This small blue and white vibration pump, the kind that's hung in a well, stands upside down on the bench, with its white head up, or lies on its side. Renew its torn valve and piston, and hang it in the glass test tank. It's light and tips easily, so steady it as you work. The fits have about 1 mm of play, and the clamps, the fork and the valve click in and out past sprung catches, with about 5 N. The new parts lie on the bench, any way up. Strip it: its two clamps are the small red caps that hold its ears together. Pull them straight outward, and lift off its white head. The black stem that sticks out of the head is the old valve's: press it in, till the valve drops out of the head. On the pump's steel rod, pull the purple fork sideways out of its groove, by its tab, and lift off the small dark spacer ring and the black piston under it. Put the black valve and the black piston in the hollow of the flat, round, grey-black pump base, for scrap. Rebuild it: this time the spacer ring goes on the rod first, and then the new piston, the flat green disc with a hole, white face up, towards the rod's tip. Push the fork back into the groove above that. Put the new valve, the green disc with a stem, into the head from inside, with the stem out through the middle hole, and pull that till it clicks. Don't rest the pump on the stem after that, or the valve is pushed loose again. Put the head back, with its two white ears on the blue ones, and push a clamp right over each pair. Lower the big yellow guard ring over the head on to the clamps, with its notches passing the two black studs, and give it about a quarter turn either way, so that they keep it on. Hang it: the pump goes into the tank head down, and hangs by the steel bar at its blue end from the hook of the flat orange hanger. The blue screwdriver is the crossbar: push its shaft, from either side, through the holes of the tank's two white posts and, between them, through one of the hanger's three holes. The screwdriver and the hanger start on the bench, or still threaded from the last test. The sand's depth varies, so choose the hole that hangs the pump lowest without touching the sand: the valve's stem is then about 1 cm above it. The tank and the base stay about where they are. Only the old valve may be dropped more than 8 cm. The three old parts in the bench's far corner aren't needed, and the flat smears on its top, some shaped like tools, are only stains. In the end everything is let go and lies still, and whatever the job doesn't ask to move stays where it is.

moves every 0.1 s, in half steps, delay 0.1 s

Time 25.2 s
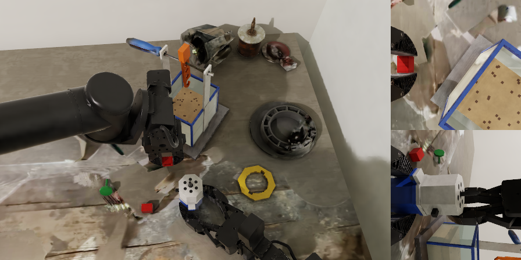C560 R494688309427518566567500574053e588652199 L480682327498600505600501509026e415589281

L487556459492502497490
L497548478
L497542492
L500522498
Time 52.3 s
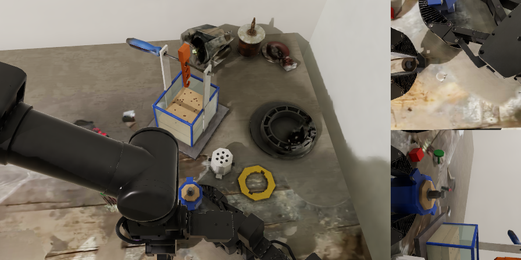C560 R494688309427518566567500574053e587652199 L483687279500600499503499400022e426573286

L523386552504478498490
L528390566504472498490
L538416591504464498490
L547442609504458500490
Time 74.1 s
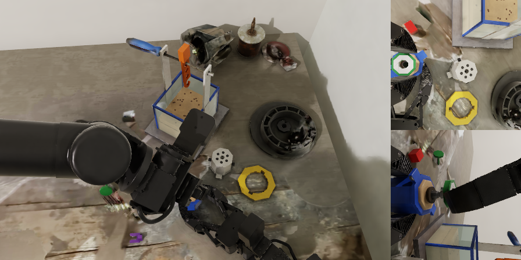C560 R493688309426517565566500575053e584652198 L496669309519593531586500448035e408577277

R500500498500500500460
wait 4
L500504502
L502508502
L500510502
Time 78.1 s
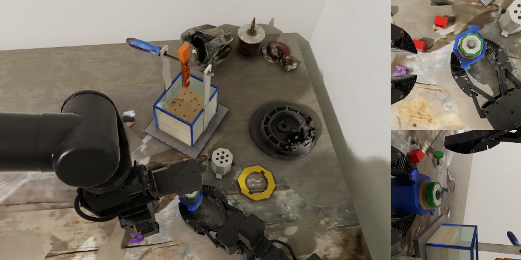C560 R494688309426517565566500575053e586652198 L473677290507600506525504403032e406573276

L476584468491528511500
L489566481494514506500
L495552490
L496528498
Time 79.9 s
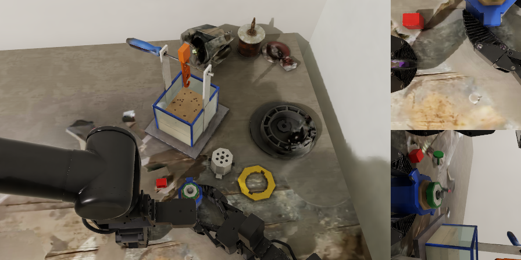C560 R493688309426517565566500575053e586652199 L468694285500600500506500400007e410580278

L513420509500510500494
L525394514502522500494
L550388527504534498494
L566394534504540498494
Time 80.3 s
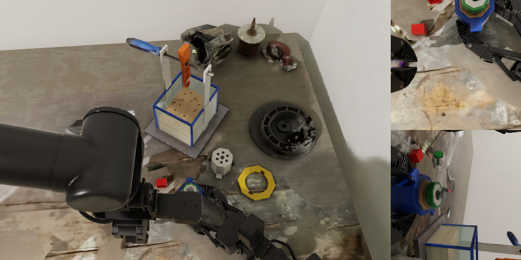C560 R493688309426517565566500575053e586652199 L471678285500600498496498400007e411571279

L585416542504546498494
L599434545504548498494
L605470545504552500494
L607500547502558500494
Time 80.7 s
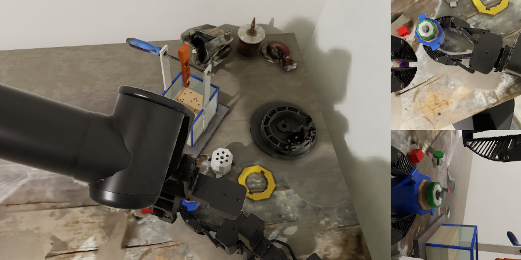C560 R493688309426517565566500575053e586652199 L490663293501600499462500408007e424558282

L572528531500548502494
L540542525502534502494
L513546509500516502494
L498542504
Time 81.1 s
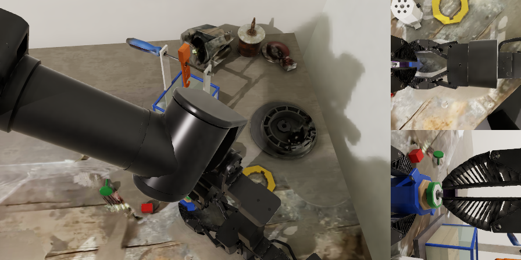C560 R493688309426517565566500575053e586652199 L504668299501600500435501424007e437556286

L496524502
L498506500
hold
hold
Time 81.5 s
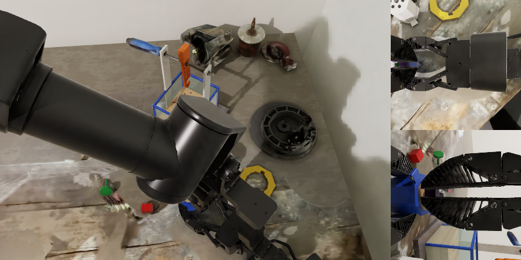C560 R493688309426517565566500575053e586652199 L504672299500600500434500425007e438559287

L495500508
L489500511
L485500515
L485500515
L485500515
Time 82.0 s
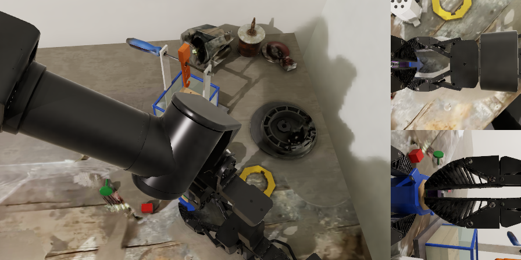C560 R493688309426517565566500575053e586652199 L502672301501600500434500425007e437559287

L483498515
L481498517
L481498519
L491498511
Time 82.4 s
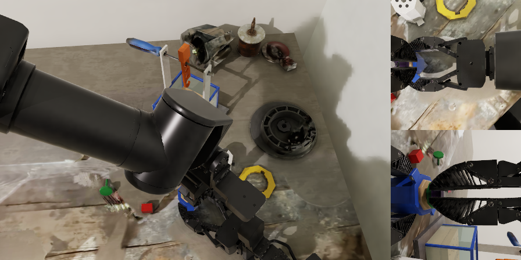C560 R493688309426517565566500575053e586652199 L500673303501600499434500425007e435558286

L504498498
L504498498
L504498498
L504498498
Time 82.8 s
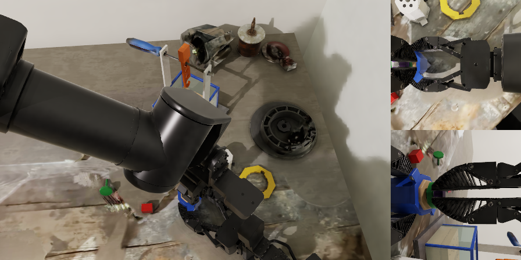C560 R493688309426517565566500575053e586652199 L499673303500600500435500424007e435558286

L504498500
L504498500
L504498498
L502498498
L502498498
R500502500500500500524 L502498498500500500520
R500502500500500500524 L502498498500500500520
R500500500500500500521 L502498500500500500516
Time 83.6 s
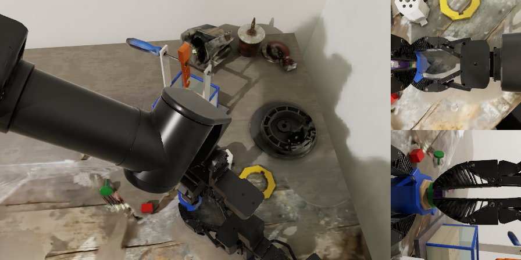C560 R494689309426518565566500575061e586652199 L499673303500600500434500424015e435558286

R496488502502500502509 L502498500500500500507
R496488502
R494488502
R494486502
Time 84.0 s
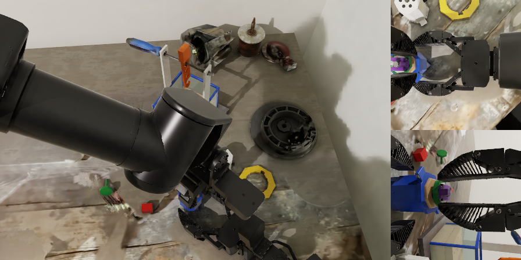C560 R494690309427519565567500575076e587652198 L499672303500600500434500425026e435557286

R494486502
R509482489 L500478500
R522480477 L500458500
R547476455 L461458509492518493524
R564470438 L419470515485536489524
R587478458502506500508 L378494522482534493518
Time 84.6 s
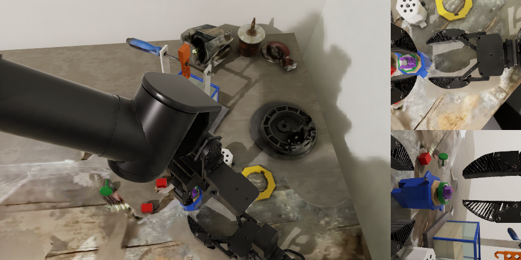C560 R502688303427518565567500575076e593649193 L495665303503600495426499433038e428555282

R601482485502512502508 L372508522484532493507
R596484532502518502507 L370522524484528493500e412550462
R584490568502520500500 L372528524484526493500e434556472
R538486599504520502500 L378542520485528491500
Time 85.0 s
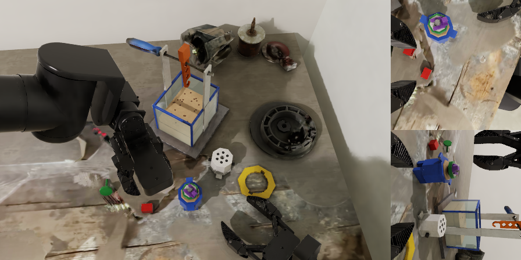C560 R522687303434519572574501567083e601644186 L470666307506598482411497454050e409560275

R500486616504522502500e438538552 L381550518484530493500
R463482600504516502500e430538556 L393568515484528493500
R451484581504512502500 L407582514484528493500
R448490565504504502500 L444580502488520497500
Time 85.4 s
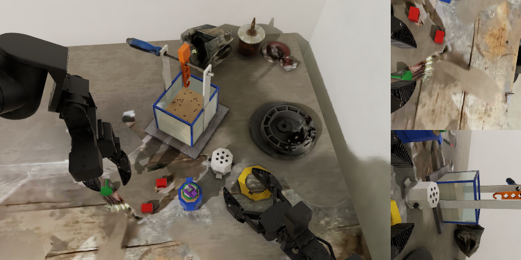C560 R523688323445519581583500556084e592650195 L448677311507595470403500477050e408572276

R450492555 L474574494494508500500
R463494548 L495560490
R465492540 L497550490
R477490521 L501528492
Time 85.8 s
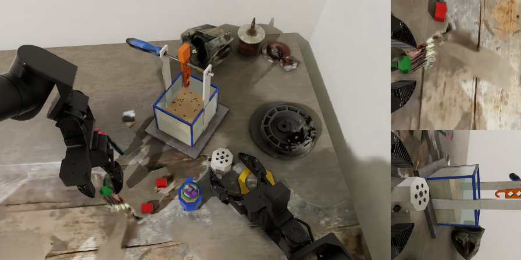C560 R516689333446519582584500555084e584652204 L443691311506594466401501483050e414582281

R486484507e503498512 L500510496
R490486501e508498507
R492486501
R492486501
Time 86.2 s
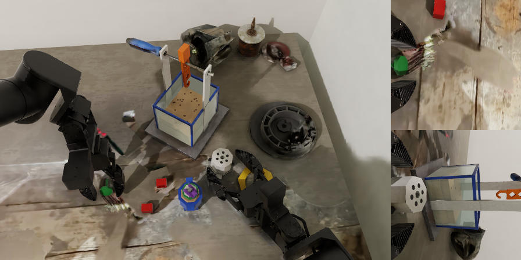C560 R515689335446519582583500555084e583652207 L443693310506594466401500483050e415584281

R494486502
R496490502
R496492502
R496494502
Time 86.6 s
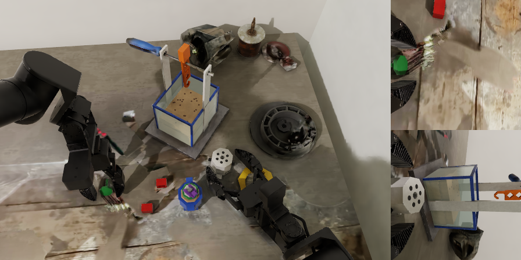C560 R514688335446518582583500555084e583652207 L443693310506594466401500483050e415584281

R496494500
R496496500
R496496500
R496496500
R496496500
R496494500
R496496500
R496496500
R496496500
R498496500
R498496500
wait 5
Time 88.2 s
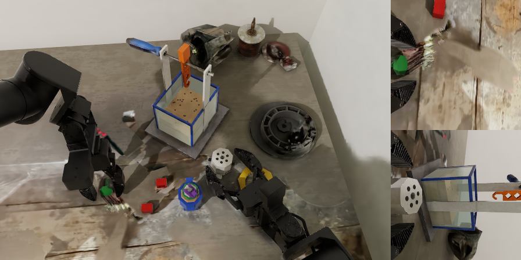C560 R514687335445517582583500556084e583652207 L443693310506594466401500483050e415584282

hold
L498498502
L496498504496502500500
R500500500500500500460 L498498502496502500460
R500500500500500500460 L500500502498500500460
R500500500500500500460 L500500498500498500460
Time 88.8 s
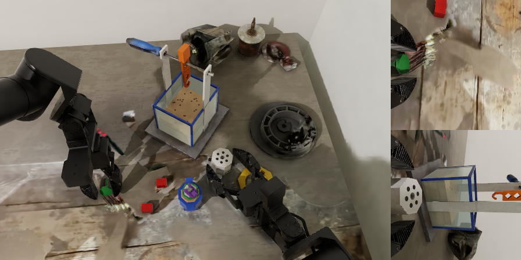C560 R514687335445517582583500556067e583652207 L442693311506593465401500484035e417585282

R500500500500500500460 L500500498500500500472
R500500500500500500460 L500500498498500500472
R500500500500500500460 L500500498498500500472
R500500500500500500460
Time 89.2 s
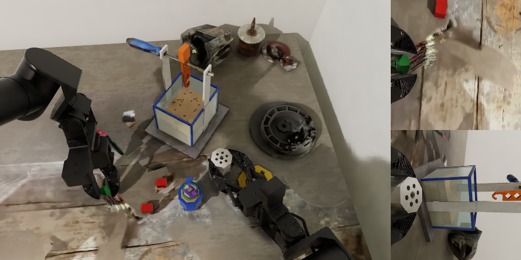C560 R514687335445517582583500556052e583652207 L442693311506593464401500484029e417585282

R500482500 L498492496
R500462500 L498486496
R504442502 L498468498
R504436502e532490502 L500456500
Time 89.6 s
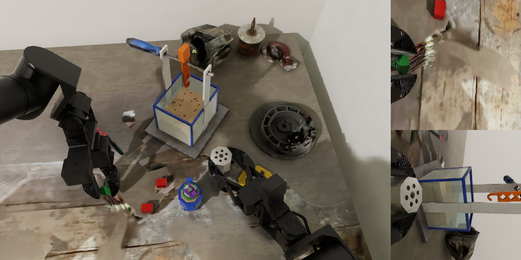C560 R513683335445518581583500556052e585652207 L443691310506593464401500484029e416584282

R504454502e526492504 L514444505500492494490
R500474500 L526440504497486490490
R500488498504500498490 L532440506495482488490
R502490498508500497490 L538444506495480486490
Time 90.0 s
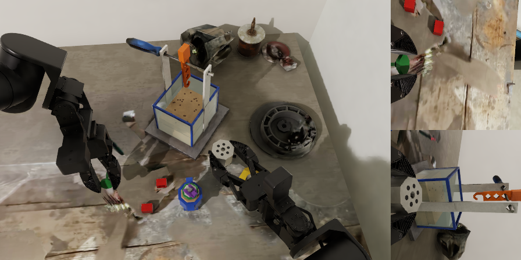C560 R514675335445517582583499556052e589651207 L447679311513592463403505477029e413578280

R507480490527500486490 L540444509493478484490
R511472485544500477490 L540444507491480483490
R508472476550500471490 L540444507491480485490
R508472476552502467490 L540444507489480485490
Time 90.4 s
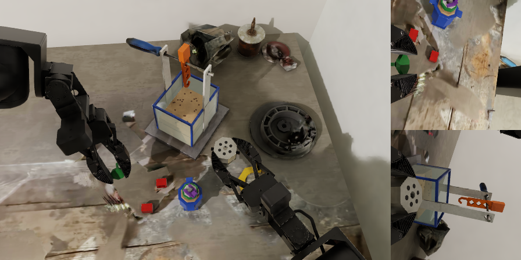C560 R515668333446503584581475553052e591650206 L456668313530587461409514462029e411575279

R506472476551502463490 L540444507487480485490
R505472480551504459490 L540446507487480485490
R503468484549508457490 L542444507485482485490
R501472486545510455490 L542444507483482485490
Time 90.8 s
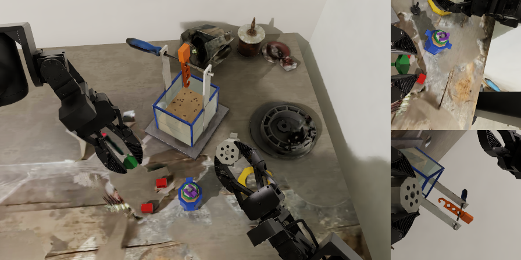C560 R516662329447486584569435533052e594649206 L466656315545579459417520447029e410572278

R497468486543510453490 L542444507483482483490
R497468488543510453490 L542444507483484483490
R495466488541512453490 L542442507481484485490
R495470490539514450490 L546442507481486483490
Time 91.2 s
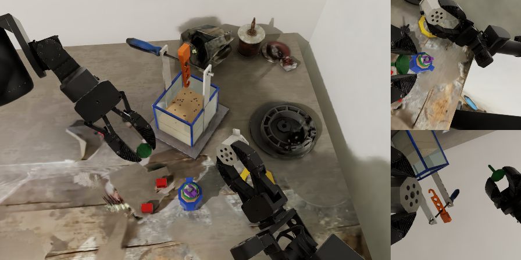C560 R516656326447478582541409502052e597648205 L475644316560567456428521434029e409572278

R493468487537516450490 L546440507481486483490
R493472486533516450490 L544442507479486483490
R491472485531518448490 L544440507477488482490
R491472487531520448490e493504486 L544442507477490482490
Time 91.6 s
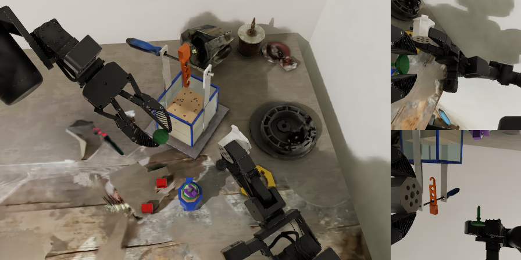C560 R515650324449476583501404473052e598647204 L485631319572552454438519424029e409571278

R487474487530520448490e489506487 L546444505477492480490e504512504
R489476491525524450490 L546444505477492480490e504514504
R488474493523526449490 L544442505475492480490
R484472495524526447490 L542442505475494480490
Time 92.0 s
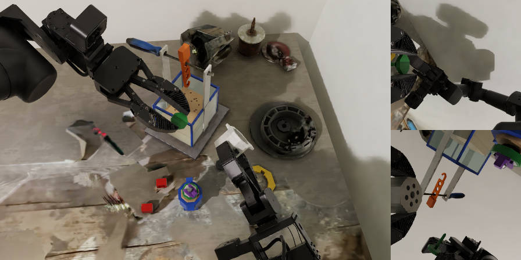C560 R514645323454479586457420458052e596648202 L494619320581533452446513417029e411573279

R484470501522526447490 L546442505475496478490
R484468507520526447490 L546442505475496478490
R479466511518528447490 L542450505475496480490
R477464515518528447490 L538454504477498482490
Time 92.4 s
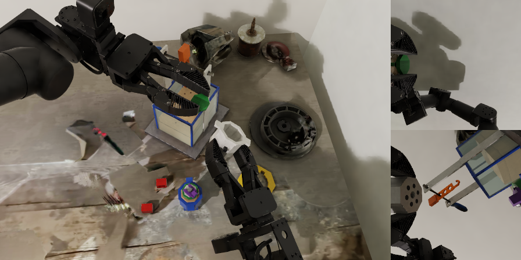C560 R512641324466483592421452462052e594649205 L503607322587511452451505413029e413575280

R473458514518526447490 L524486502485498487490
R473456512516526445490 L514514499492500493490
R475460508511520459490 L504524500
R480468505508512474490 L502516500
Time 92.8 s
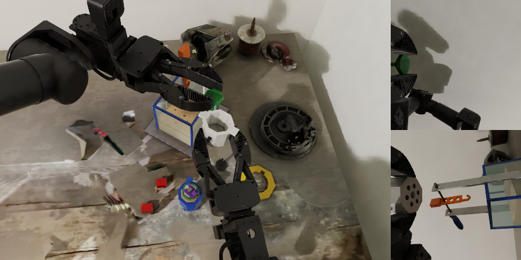C560 R508634327479484596403492477052e590649213 L508606323588500452452500412029e416577282

R488484501505504488490 L500506500
R494492500e507494514
Re507494511
hold
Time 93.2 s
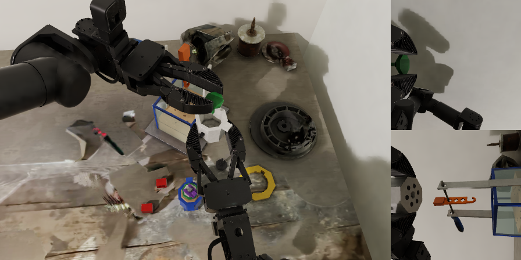C560 R506631327481483597402500481052e589649217 L508607323588500452452500412029e416578282

hold
hold
L500514502
L498530502500500498490
L498542500
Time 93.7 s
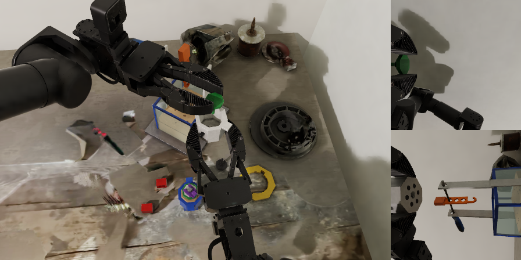C560 R506631327481483597402500480052e589649217 L508609323588500452452500412029e417580283

L500544500
L500540500
L500536500
L500520500
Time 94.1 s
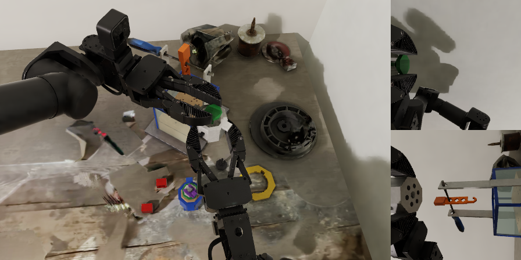C560 R506631327481483597402500480052e590649217 L508617323588499452452501412029e419584284

L500506500
L498500502500500500514
L498500500500500500514
L500500500500500500512
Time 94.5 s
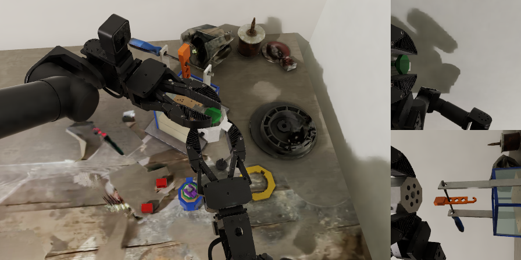C560 R506631327481483597402500480052e590649217 L508619323588499452452500412033e419586284

L500500500500500500505
hold
hold
hold
